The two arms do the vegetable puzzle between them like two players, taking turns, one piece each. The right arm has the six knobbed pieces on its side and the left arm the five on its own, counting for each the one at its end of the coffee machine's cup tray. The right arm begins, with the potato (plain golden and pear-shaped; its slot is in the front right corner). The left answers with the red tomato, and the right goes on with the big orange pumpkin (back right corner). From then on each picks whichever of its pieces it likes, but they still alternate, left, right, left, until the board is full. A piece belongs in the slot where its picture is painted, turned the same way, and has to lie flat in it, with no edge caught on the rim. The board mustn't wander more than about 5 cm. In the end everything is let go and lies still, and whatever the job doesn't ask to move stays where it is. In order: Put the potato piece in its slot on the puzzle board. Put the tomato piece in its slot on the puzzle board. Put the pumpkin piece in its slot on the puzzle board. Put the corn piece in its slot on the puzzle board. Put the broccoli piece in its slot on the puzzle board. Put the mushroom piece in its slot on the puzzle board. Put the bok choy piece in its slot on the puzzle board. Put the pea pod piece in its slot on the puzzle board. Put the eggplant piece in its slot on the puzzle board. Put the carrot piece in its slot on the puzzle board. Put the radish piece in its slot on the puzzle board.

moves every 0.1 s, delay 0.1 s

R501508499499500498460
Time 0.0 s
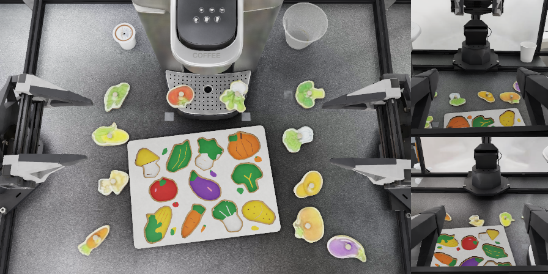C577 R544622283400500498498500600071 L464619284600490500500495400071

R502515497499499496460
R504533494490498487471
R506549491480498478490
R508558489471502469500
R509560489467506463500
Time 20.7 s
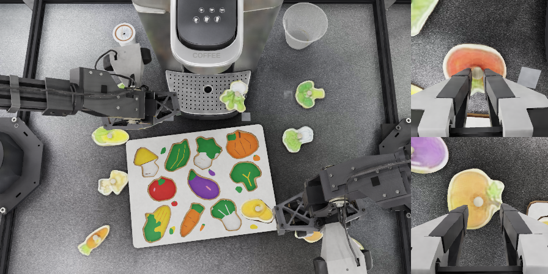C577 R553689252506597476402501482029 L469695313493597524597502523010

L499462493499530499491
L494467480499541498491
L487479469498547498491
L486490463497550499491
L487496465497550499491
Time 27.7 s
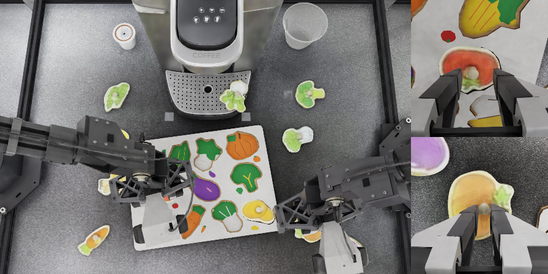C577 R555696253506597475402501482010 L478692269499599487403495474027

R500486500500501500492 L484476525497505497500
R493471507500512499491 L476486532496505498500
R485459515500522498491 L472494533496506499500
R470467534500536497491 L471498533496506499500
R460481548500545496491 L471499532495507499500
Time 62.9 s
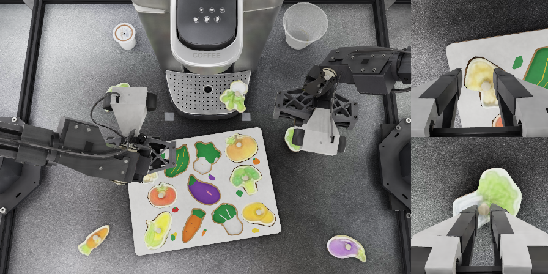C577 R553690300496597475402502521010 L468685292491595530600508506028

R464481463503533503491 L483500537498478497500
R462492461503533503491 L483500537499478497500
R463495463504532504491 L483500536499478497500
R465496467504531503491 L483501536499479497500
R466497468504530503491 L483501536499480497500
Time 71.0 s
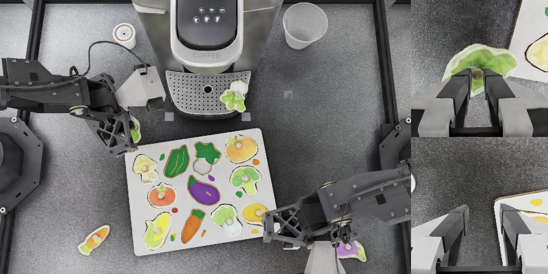C577 R546684247496597477400495495028 L463685303514599505529501404010

R537504491499468495500 L529496481499548501491
R539505491500467495500 L531497481499548501491
R543505490500467495500 L534498480499549500491
R547506491500467495500 L535501479500548500491
R546509492500476496500 L536508480500538500491
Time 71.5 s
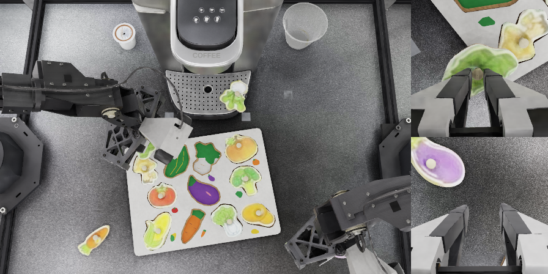C577 R559684244511597479415498448028 L474685295510599494450499413010

R543513494501485496500 L535513480500529499491
R532515497501492497500 L527514485499516499491
R520516500501496497500 L521511490499506498491
R513512501500498497500 L515505495
R511509501501498496500 L511499498
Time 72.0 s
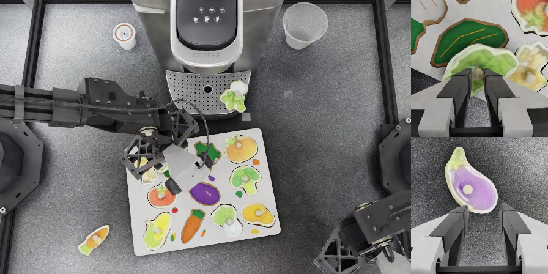C577 R570687242515597481425499434028 L483692288505599491424498435010

R510507501501499496500 L509496499
R510507501501499496500 L508496499
R509506501501499497500 L507496499
R509506501501499497500 L505497499
R508504500500499497500 L504497500
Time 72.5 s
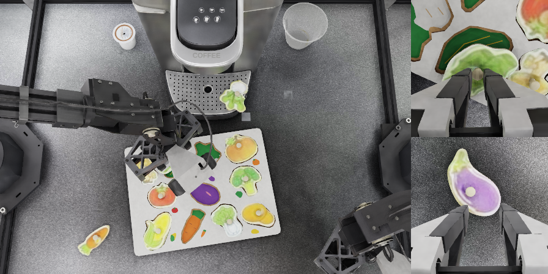C577 R571688242516597481425500434028 L485692288506599490424498435010

R505503499 L502498501
R503501500
hold
hold
hold
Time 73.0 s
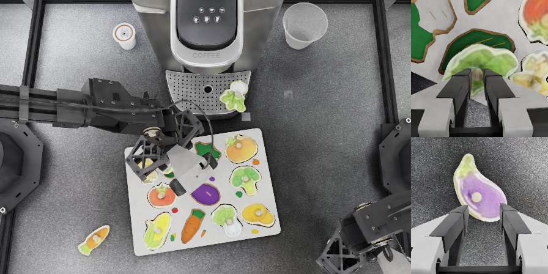C577 R572689242518597481425501434028 L486692288507599490424499435010

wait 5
R501507500 L502505498
R503513500 L504510497
R504517501 L504511497
R504517502 L502508496
R503514502 L501504496
R502511502 L501503498
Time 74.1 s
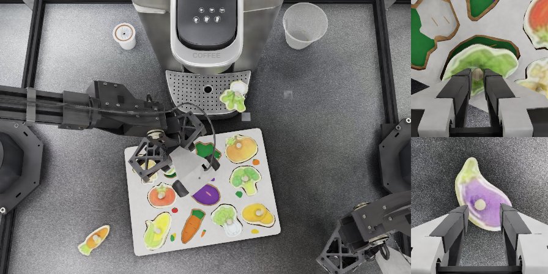C577 R573694243518597481426501433028 L487694288507599490424499435010

R501506501 L500502498
R501504501 L500502498
R501502501 L500502499
hold
L499501499
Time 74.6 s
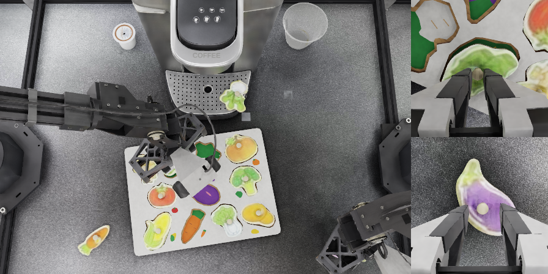C577 R574696243518597481425501433028 L487694287507599490424499435010

hold
L502501494500502500491
L505501490500503500491
L504501491500503500491
L502500493
L500501496
L500501495
L500500495500501500519
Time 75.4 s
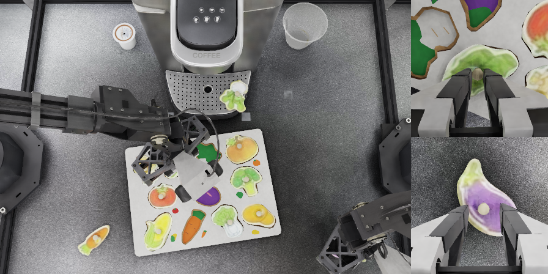C577 R574696243518596481425501433028 L488694286507599490423499436010

L500500496500501500519
L500500497500501500515
hold
L501499503
L500499503
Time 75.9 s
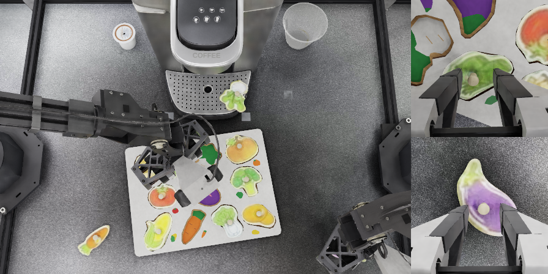C577 R574696243518597481425501433028 L488695284507599490422499437027

L500499502
L500499502
hold
L500500502
L501499502
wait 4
R500500500500500500472 L500495500
R499500500500500501472 L500492500
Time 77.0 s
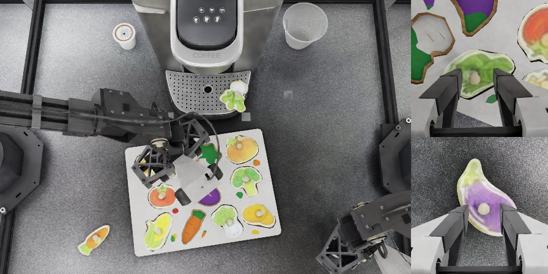C577 R574696243518597481426501433022 L488694284507599490422499437027

R500500500500500500485 L498481497500505500500
R500500500500500500491 L496471496500510499500
R500492500500501500491 L488472487499519498500
R499485499500502500491 L480478478498525498500
R494471501500516501491 L474488473497527499500
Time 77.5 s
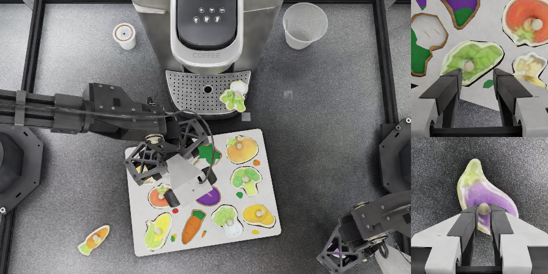C577 R575695243519597482426502433010 L486687283506599488414499449027

R486461501501530502491 L471495471497528500500
R471467506501542503491 L471500472497529500500
R460478510501548503491 L471501473497529501500
R454488513501552503491 L472502474497528501500
R454492512501552503491 L472502475498528502500
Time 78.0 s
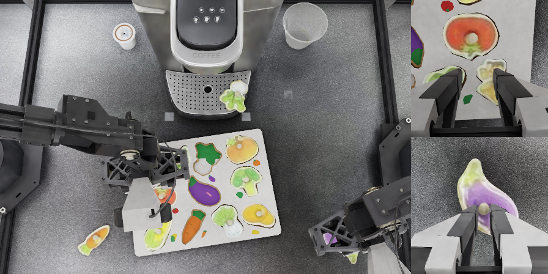C577 R567684246506597478401503484010 L476684272502598482400500492027

R456495511501552503491 L472502475498529502500
R457496511501552503491 L472502476497529502500
R457496511502551502491 L471502475497529503500
R458496511502550502491 L470503475498528503500
R459496512502551502491 L468503474498529503500
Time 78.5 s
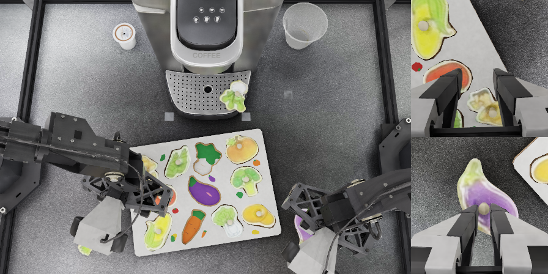C577 R551684252489598486423501563010 L467684262493598479406501535027

R459495511502550502491 L468502473498529503500
R459495511502550502491 L464503471498528504500
R459494512502551502491 L461504469499526504500
R457494512501551501491 L464508473499518503500
R457493513501550501491 L468511479500510503500
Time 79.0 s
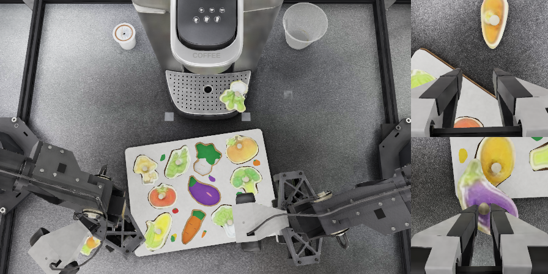C577 R536684257485599502496497600010 L455684250483597481428501570027

R455493515501551501491 L478513490500504502500
R455493515501551501491 L485512497
R451495516501551501491 L490509499
R448496517500551501491 L491506500
R449503518500541502491 L491505500501501503500
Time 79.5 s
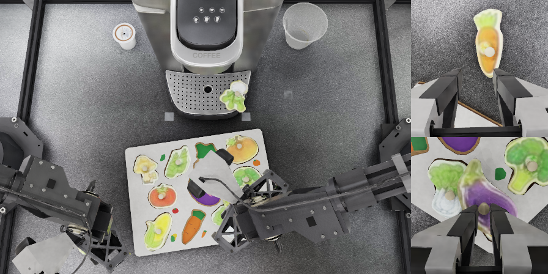C577 R518685263495599514571494570010 L450687247482597482432501573027

R451509519500532502491 L491504500501501503500
R464510513500517503491 L492504499
R476509508500507503491 L492504499501502502500
R484500503500502503491 L493504500
R489494502500501504491 L495503501
